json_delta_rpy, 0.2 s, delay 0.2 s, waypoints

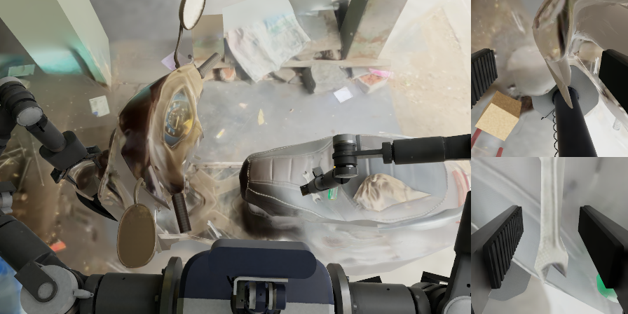R 386 -206 454, 22 5 -97, 31 -95 2, 44. L 345 482 625, 0 0 -100, 65 -76 0, 74. Camera -47 34 1623, 42 2 -91, 4 -100 0

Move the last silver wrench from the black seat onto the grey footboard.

{"right": {"position": {"x": 0.2, "y": 0.8, "z": 0.8}, "rotation": {"roll": 0.0, "pitch": 0.1, "yaw": 0.2}, "grip": 0.51}, "left": {"position": {"x": -0.1, "y": 0.0, "z": -0.1}}}
